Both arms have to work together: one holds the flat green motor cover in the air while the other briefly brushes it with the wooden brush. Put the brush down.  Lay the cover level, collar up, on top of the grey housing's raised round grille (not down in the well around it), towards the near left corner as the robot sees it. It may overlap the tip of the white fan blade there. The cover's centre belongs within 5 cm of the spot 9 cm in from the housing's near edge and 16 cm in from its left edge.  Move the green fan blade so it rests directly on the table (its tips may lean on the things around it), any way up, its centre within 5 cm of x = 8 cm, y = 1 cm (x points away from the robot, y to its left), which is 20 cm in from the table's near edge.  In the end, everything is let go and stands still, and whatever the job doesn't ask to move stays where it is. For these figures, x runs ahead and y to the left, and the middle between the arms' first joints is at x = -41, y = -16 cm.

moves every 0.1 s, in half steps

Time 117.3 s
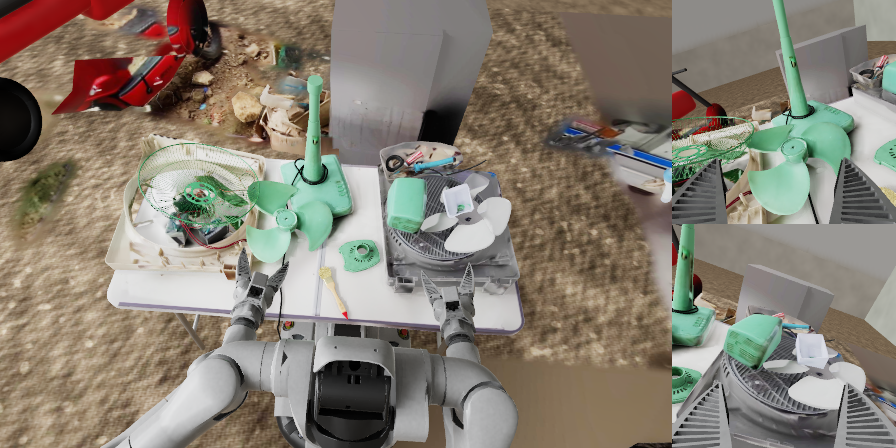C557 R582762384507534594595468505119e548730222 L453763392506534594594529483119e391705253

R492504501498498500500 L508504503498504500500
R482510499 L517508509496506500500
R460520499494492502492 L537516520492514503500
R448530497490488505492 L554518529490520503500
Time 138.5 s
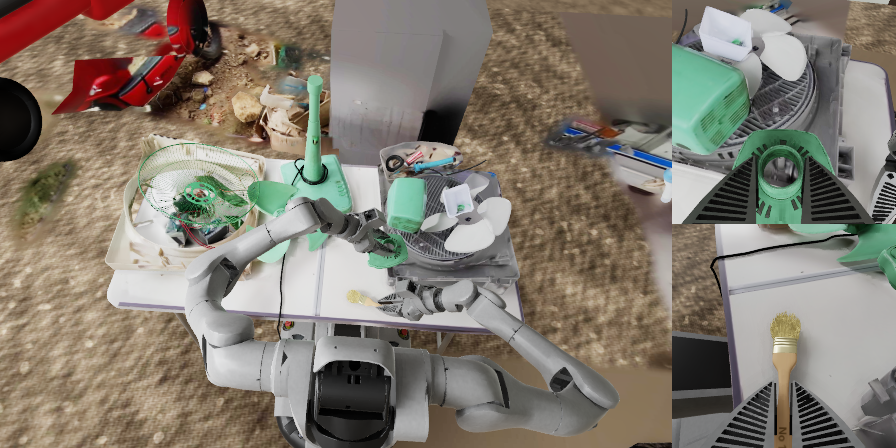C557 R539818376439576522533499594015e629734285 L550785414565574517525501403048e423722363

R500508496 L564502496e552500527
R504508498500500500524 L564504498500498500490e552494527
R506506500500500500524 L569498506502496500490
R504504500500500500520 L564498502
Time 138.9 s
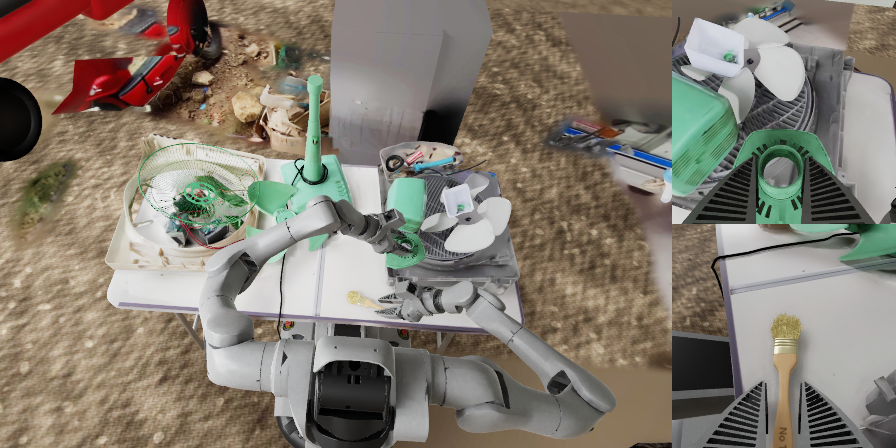C557 R539818376439576522533500594035e628736283 L563785414565574518526501404048e434722367

R504502500e489514493 L564506500498498502490
Re487516491 L567510506
R502506496 L550506505e543480517
R502504498 L543508513500498500490e535472518
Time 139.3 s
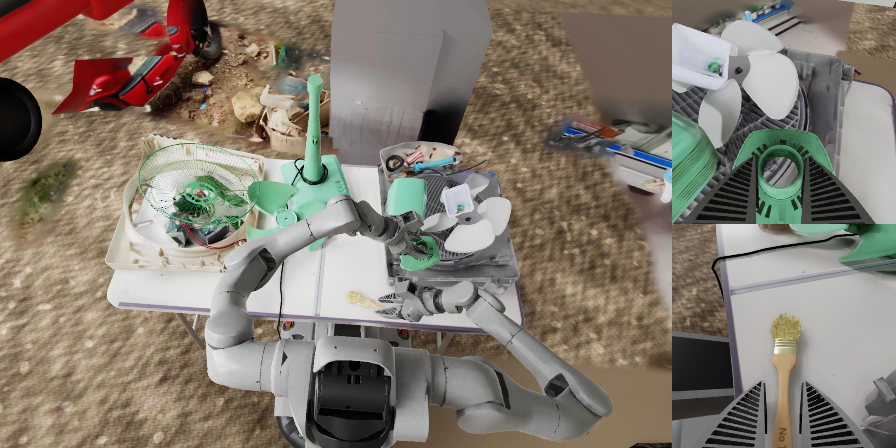C557 R539818376438576522533500594037e627737282 L575787414564575518527500404048e445721370

R504504500 L540506525
R504504500 L535506518
R504502500 L529508514
R504502500 L523512517
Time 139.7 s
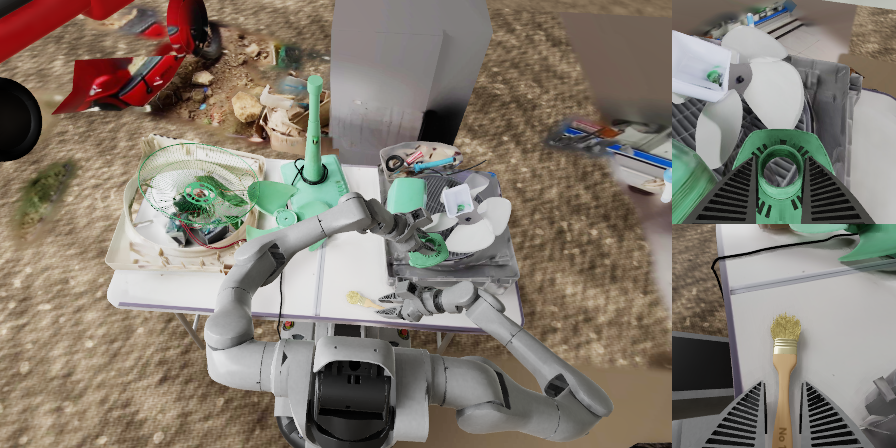C557 R539818376439576522533500594037e627738282 L582788417564574519528500404048e451718372

R504502500e492510495 L517510515e519478509
R504504500e492512495 L511508511e513478509
R500504498 L507504514
R502504498 L507510510
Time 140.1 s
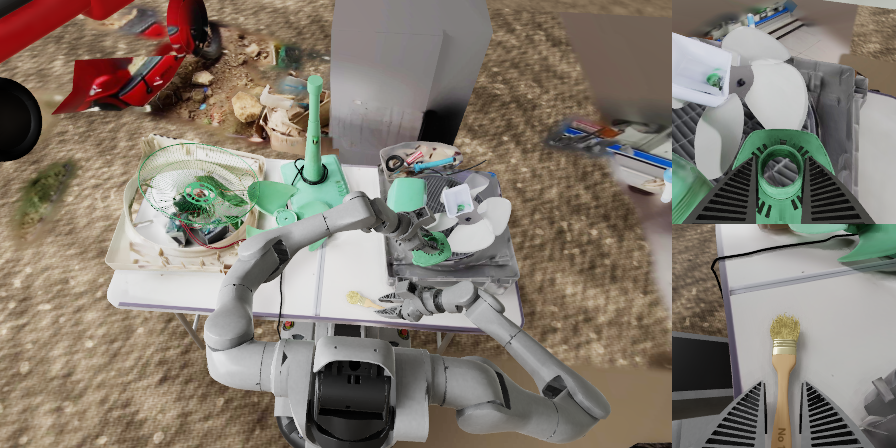C557 R539818376439576522533500594037e626739282 L584789419564574519528500404048e454715373

R504504498 L506512506
R504504498 L502510506
R504504500 L500512504
R504502500 L498514504
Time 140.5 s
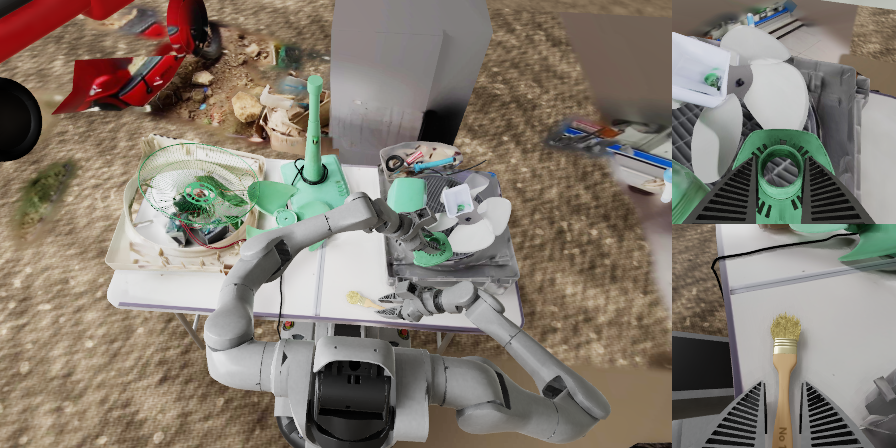C557 R539818376439576522533500594037e626739282 L586790419565574519528500404048e455715373

L496512502
R504502500 L496512502
R504502500 L496512502e500492504
L496510502e500490504
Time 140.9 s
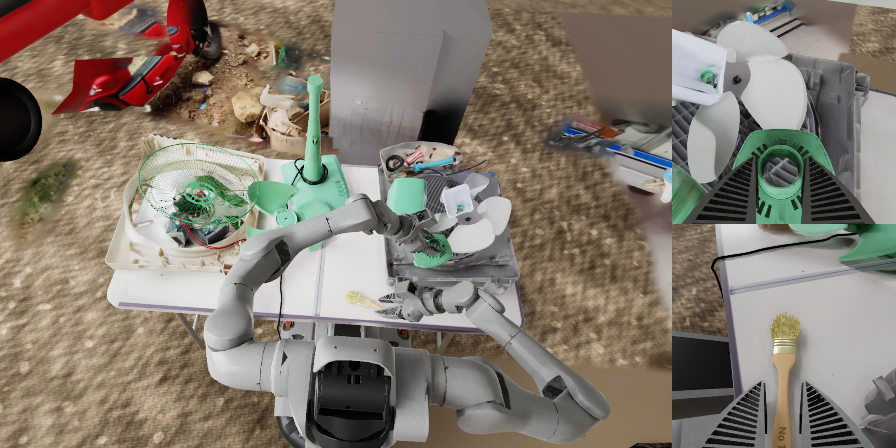C557 R539818376439576522533500594037e626739282 L586792419565574518527500404048e455715374

L494502506
L494504504
L496506502
L496506500
L496506500
L496506500
L498506500
L498506500
L498504500
L498504500
L498504500
L498504500
L498504500
hold
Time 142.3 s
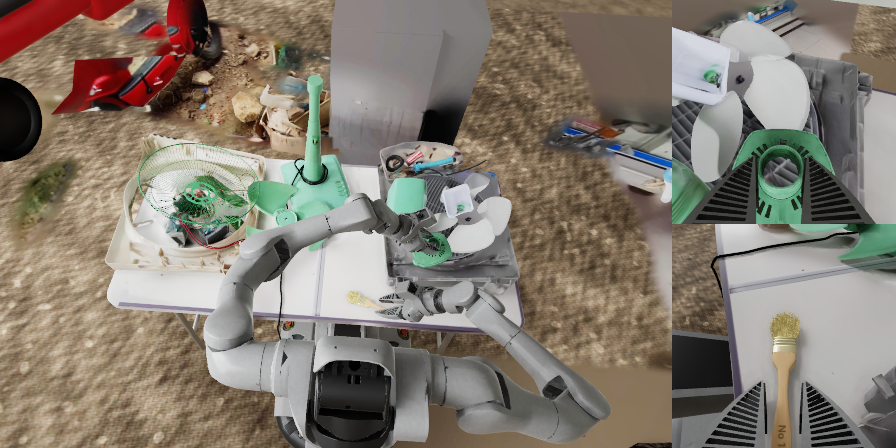C557 R540819376439576522533500594037e626739282 L585792420564574519528500404048e455714374

hold
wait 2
R504494498 L500500500500500500521
R506488498 L500500500500500500521
R511474489 L500500500500500500520
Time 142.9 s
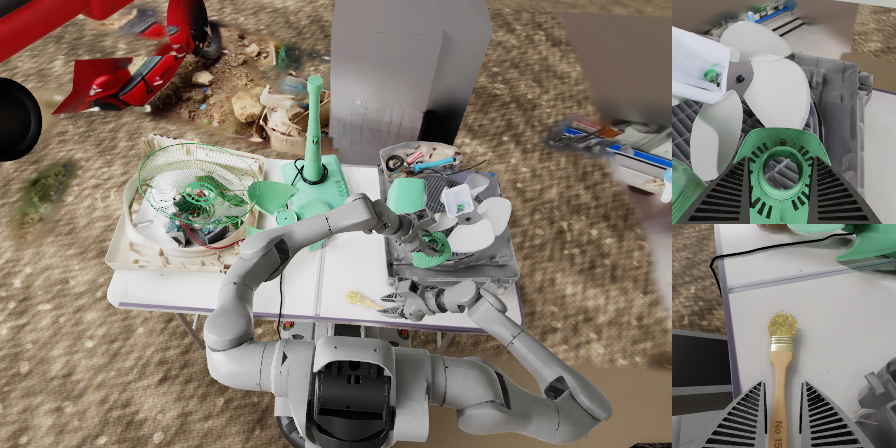C557 R542816377439576523534499594037e627737281 L585792420564574519528500404066e455714374

R519460487
R526456476 L496494500
R532452472e504482466 L494490498
R514476473e494502472 L496490498
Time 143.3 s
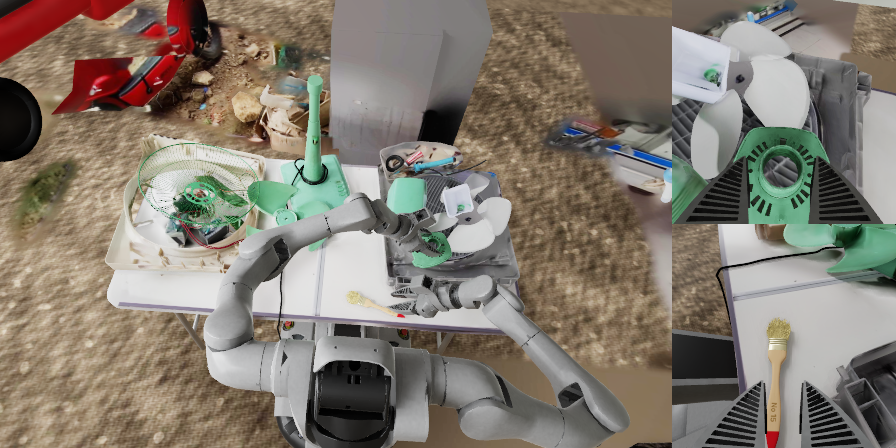C557 R548806375439576523533499594037e629732277 L585792419564574519528500404067e454714374

R520480475496500502514 L490474499
R541458481498500502514 L482458497
R548456473498500502519 L466450496500496500500
R548458469498500502513 L454448495500492502500
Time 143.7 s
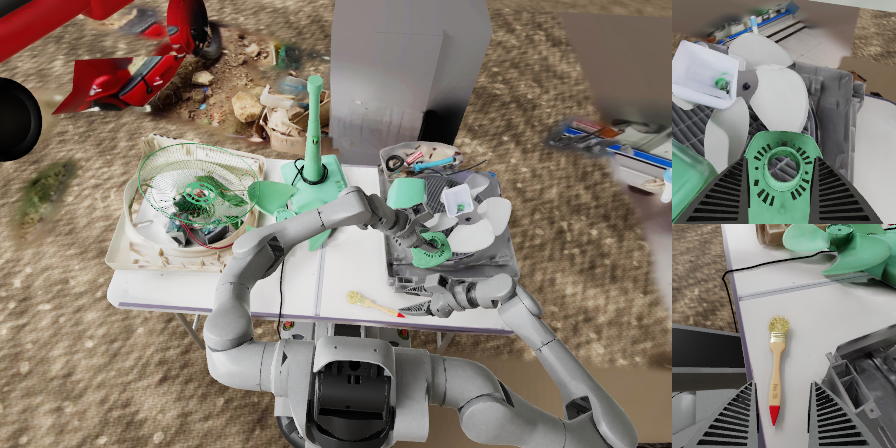C557 R558797372440576523534499594057e629731271 L580783419564574520530500405067e449713374

R536468474498498502515 L437466492498488502500e450498495
R523478480498498502509 L429482491496484502500e443506490
R517484491498500500505 L436488504500484502500
R510492495 L438496500498482502508
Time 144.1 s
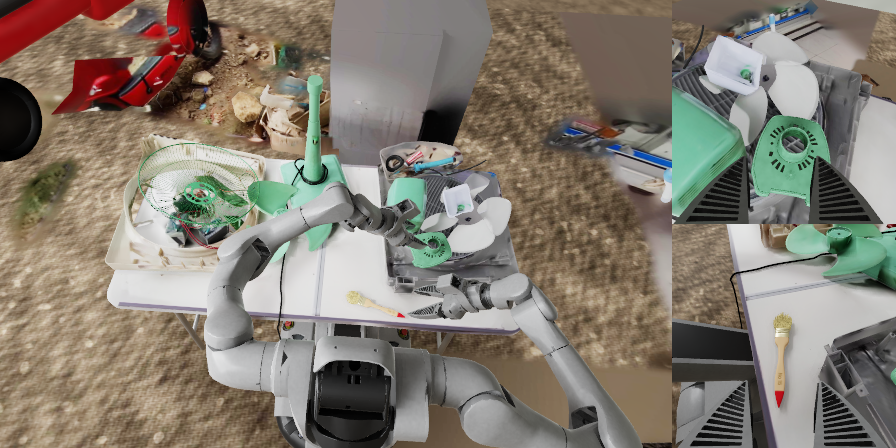C557 R563793369439576521533500594068e629729268 L568777418561575526541499409069e440715372

R506496498 L429502495496480502508e453520481
R504496498e508480493 L423508493494478502500e445510480
Re510478495 L448500505498486502500
R498502496 L451500509500486500505
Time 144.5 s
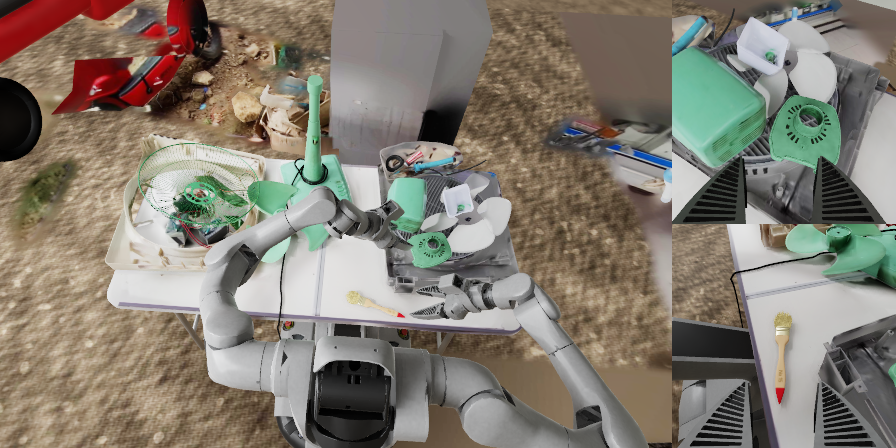C557 R564792368439577521533501594069e630727267 L556778418557576531552496415075e432717369

L438498506498480500505
R498498504 L424504507496476500500e443484482
R498498504 L454504505498486500500e456466495
Re506486498 L447496522500484502500
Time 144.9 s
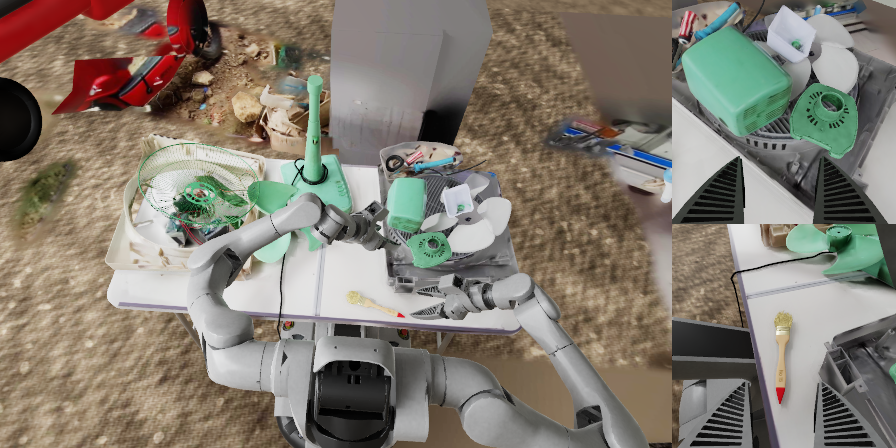C557 R564792369439577521533500594069e630726267 L545779418552577536562494422078e423716366

Re506486498 L437496520498480500500
L427502519498476500500
L452506509498486500500e465476486
L455506511498486500508e465470488
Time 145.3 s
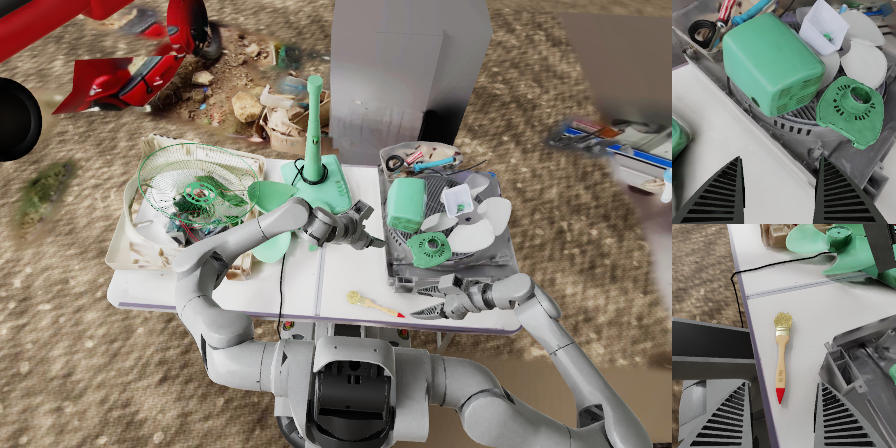C557 R564792368439577521533501594069e631725268 L533780421547578540572493431080e416714362

L439498524500480500508
L427506525498476502500
L455506513498486500500
L457506517498486500500e475474488
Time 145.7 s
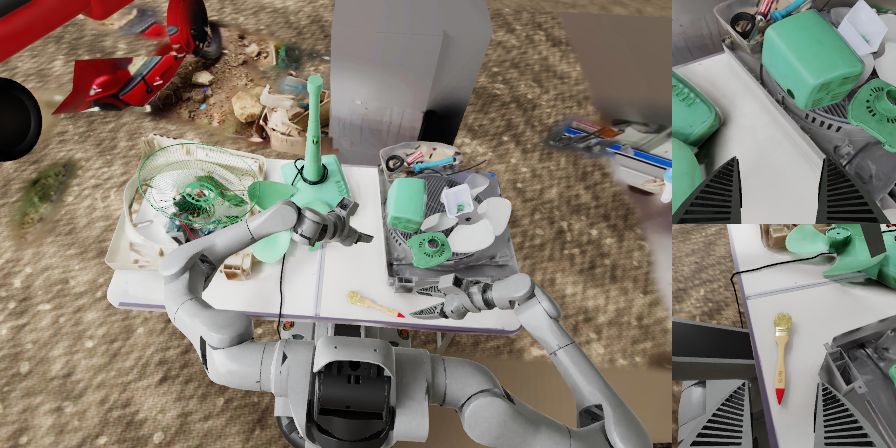C557 R564792369439576521533500594069e631725268 L522782424541580545580492441085e410711359

L443510522498480500500e471470486
L430502535498476500500
Re504490498 L457502519498486500500
Re504490498 L457506519498484500508
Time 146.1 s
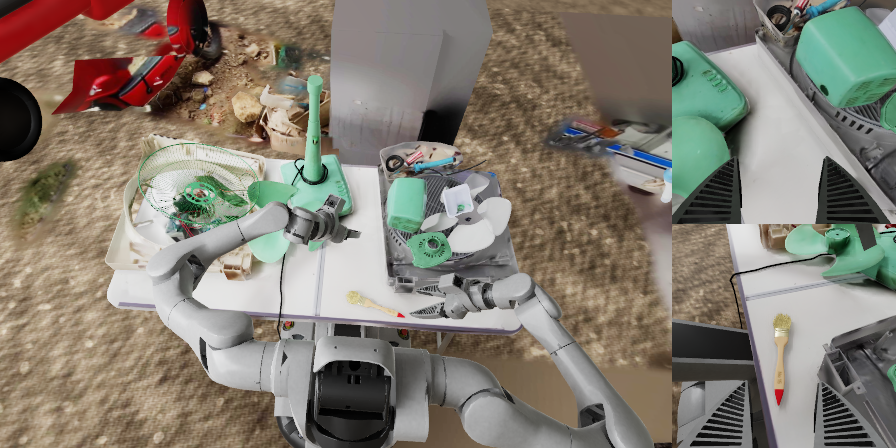C557 R564792369439576521533500594069e631724268 L512783428535581548587491452087e406707356

L441510524498478500508e479478487
L432514529498476500505e477474485
L457498523500486500500
L457502519498486500500
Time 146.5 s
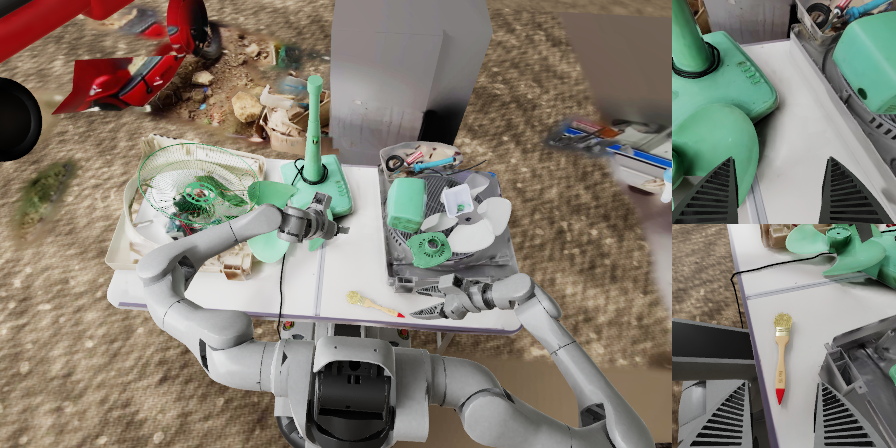C557 R564792369439576521533501594069e631724268 L501785433528582550593491464093e402704354

L441510524496480500500
L430514531496476500500
L455508519498486500500e492478497
L455508519498486502508e492476497
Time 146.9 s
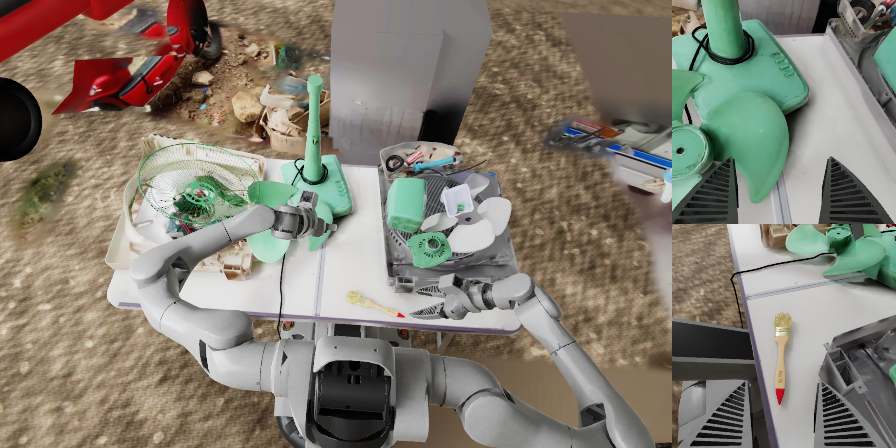C557 R564792369439576521533500594069e631724268 L491789436521583551597490476095e400702352

L444498532500480500508
L432508533498476500500
L455510517498484500500
L455512517498484500500
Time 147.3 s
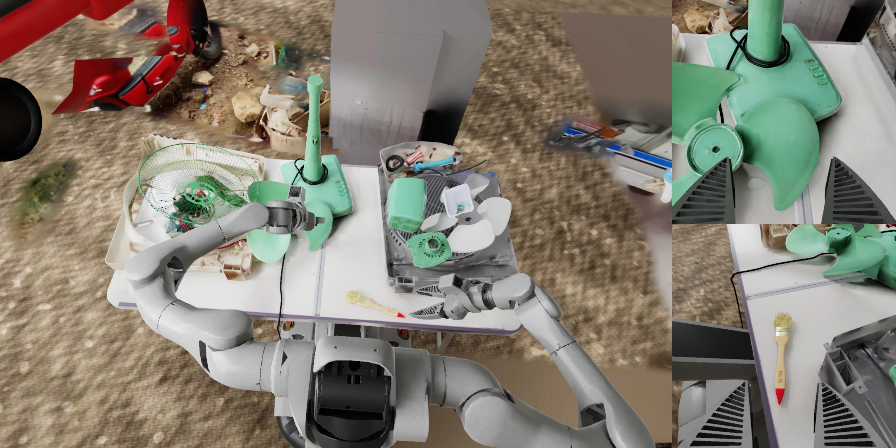C557 R564792369439576521533500594069e631724268 L480790441514584552599490489100e399700351

L441516520496480500500e496482498
L435516522496478502500e496480498
L458496527502484500500
L465502516500488500508
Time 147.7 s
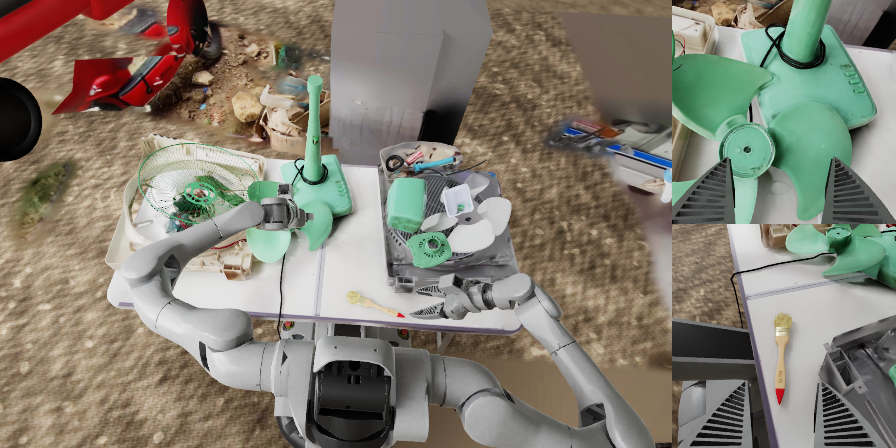C557 R564792369439576521533500594069e631724268 L470793445507585552600491502102e398698351

L465510510498488500508
L466514508498488500505
L472512504498492500500e500484502
L478510503498494500500e500480504
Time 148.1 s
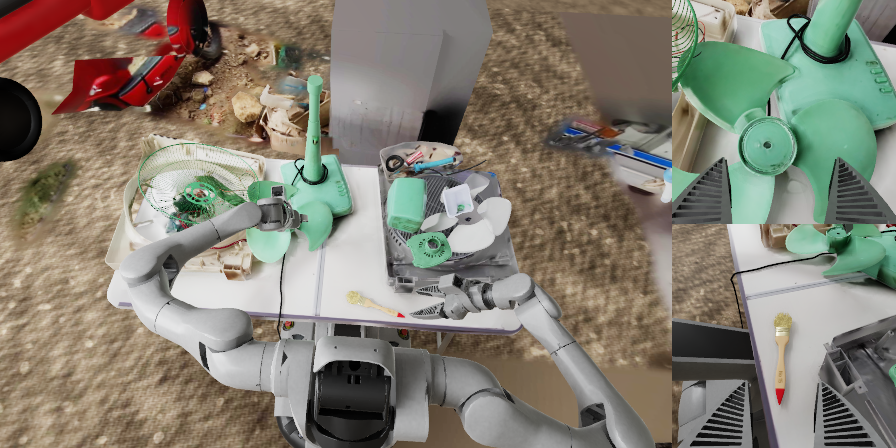C557 R564792369439576521533500594069e631724268 L464797445503587550599491508108e398697350

L483488517502494500500
L487494513502494500500
L488500505
L490504503500496500500
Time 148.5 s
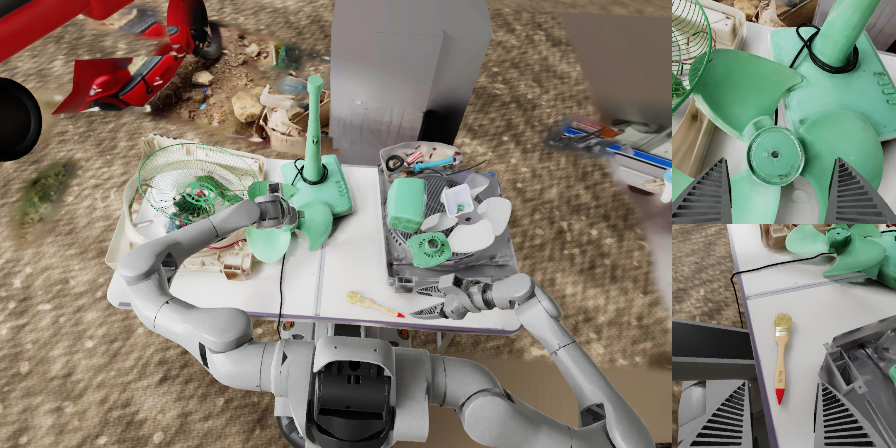C557 R564792369439576521533500594069e631724268 L462796447502586551599491512108e398695351

L488506503e502484504
L488506501500496500500e502480506
L493484516
L501488510
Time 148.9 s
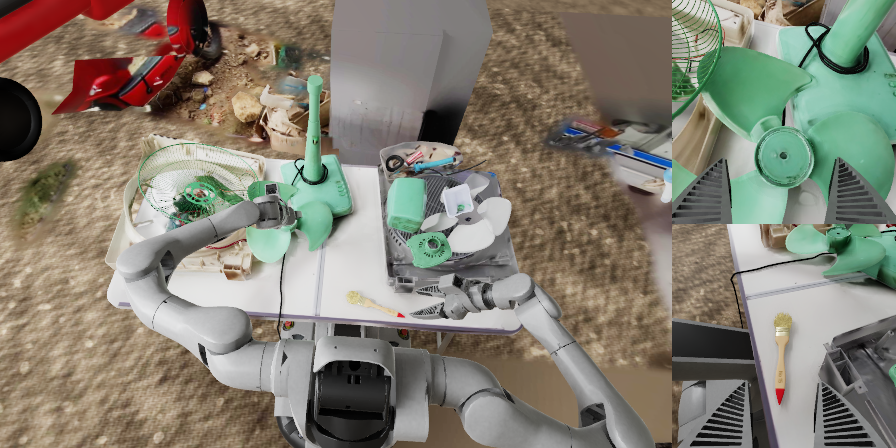C557 R564792369439576521533500594069e631724268 L459797447500586551599491514108e398693351

L502496502
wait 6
L502506502
L502512506
L501526512
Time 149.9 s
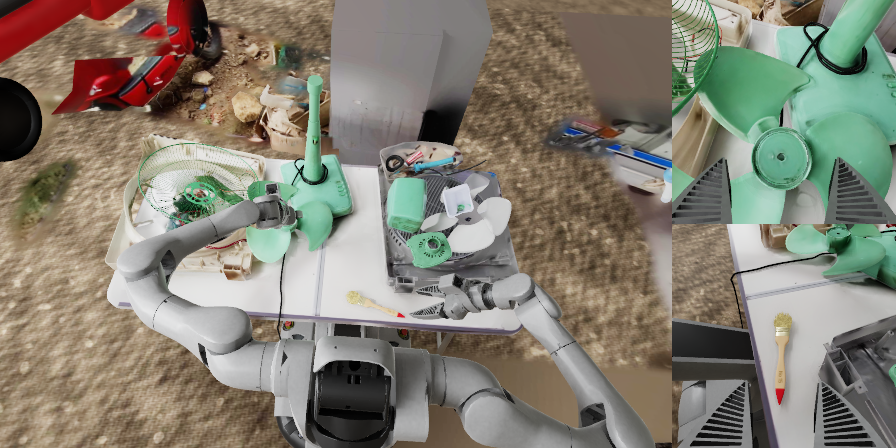C557 R564792369439576521533500594069e631724268 L460798448501586551599490514108e399693352

L499534516
L499528514e515500517
L499522512e513496517
L500504524
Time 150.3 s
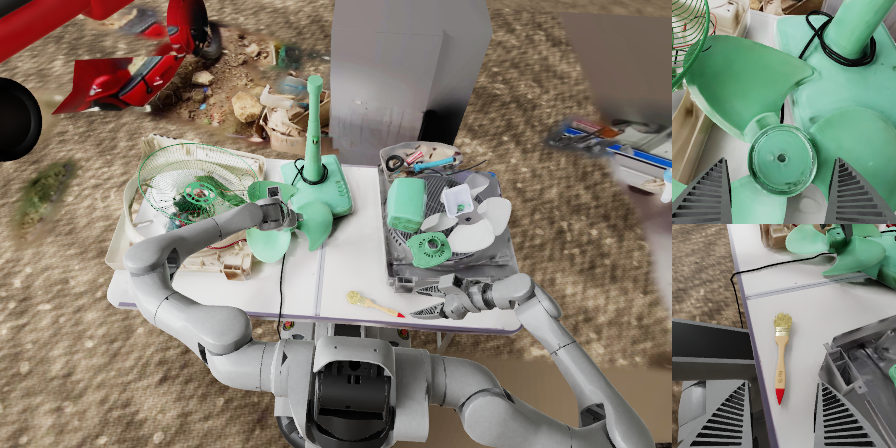C557 R564792369439576521533500594069e631724268 L460804449501587550599491514108e401694354

L499510518
L499512512
L498512506
L496512506
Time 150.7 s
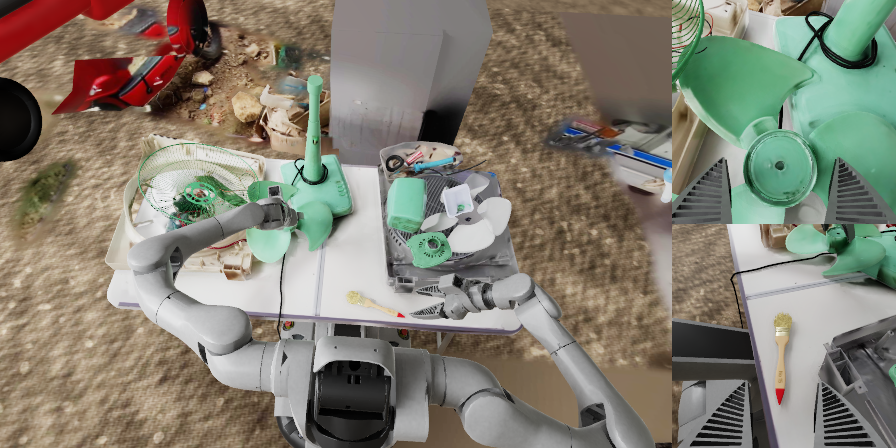C557 R564792369439576521533500594069e631724268 L460806451501586551599490514108e402695356

L496512506e509492511
L496510506e509488511
L501492518
L501498512
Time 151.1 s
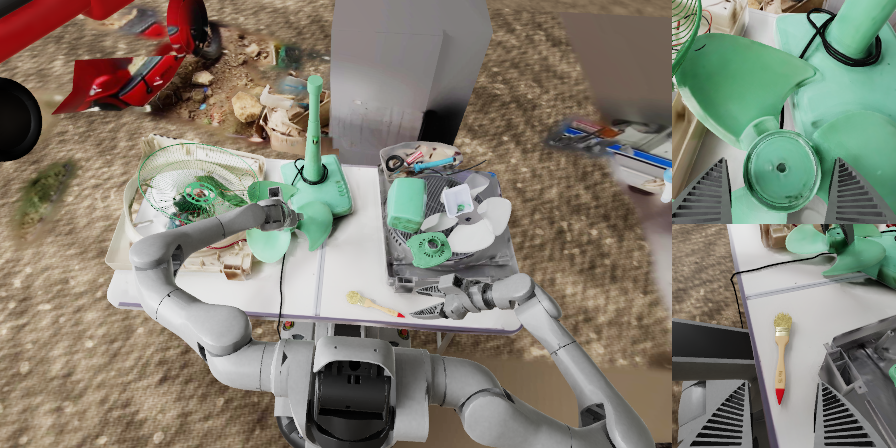C557 R564792369439576521533500594069e631724268 L460808452501586551599491514108e403694357

L500502504500500500460
L498500502500500500460
L498500502500500500460
L498502502500500500460
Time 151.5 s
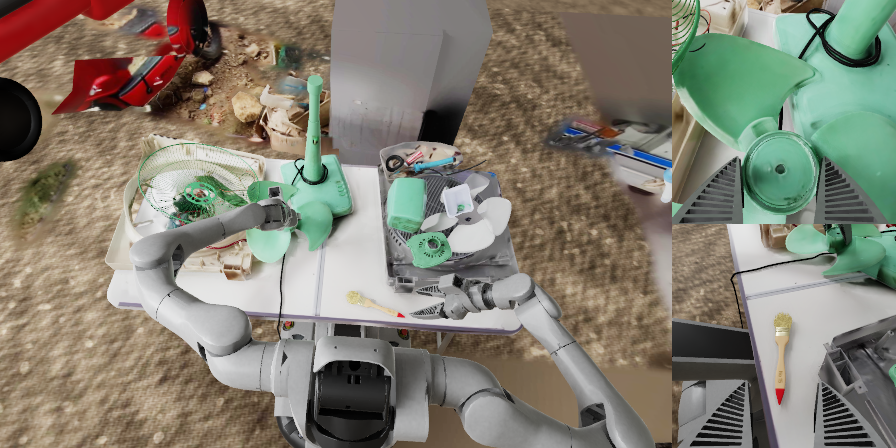C557 R564792369439576521533500594069e631724268 L460808452501586551599490514081e403694357

L498502500500500500460
L498500500500500500460
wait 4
L500496496
L502492494
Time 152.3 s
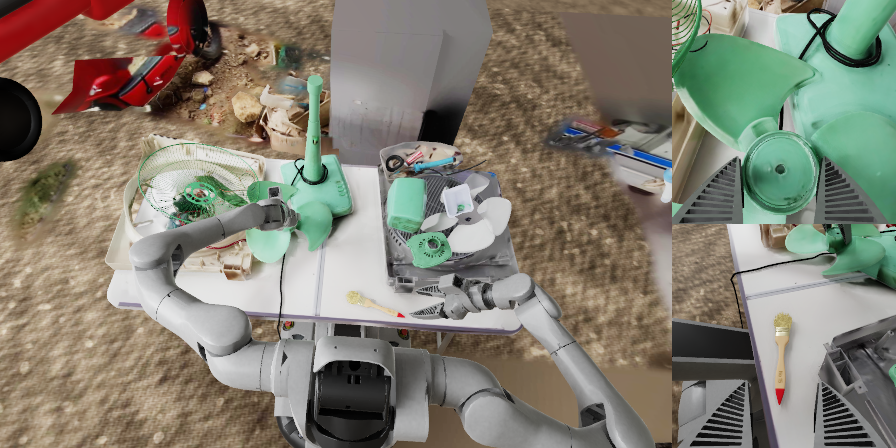C557 R564792369439576521533500594069e631724268 L460808452501586551599490514081e403693357

L507480484
L511472477
L516468465
L521470453500502500490e485480483
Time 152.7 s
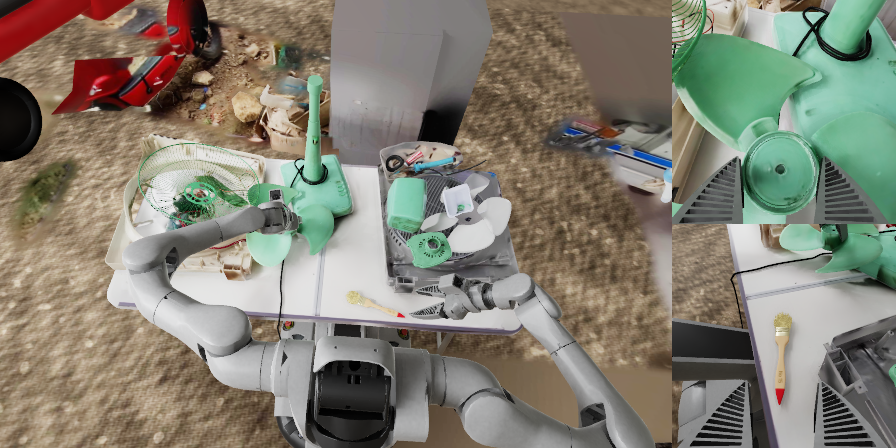C557 R564792369439576521533500594069e631724268 L462804445501587550599491513081e401692354

L524480442e483484483
L526484442502504498490
L519492457
L515498453500504500490
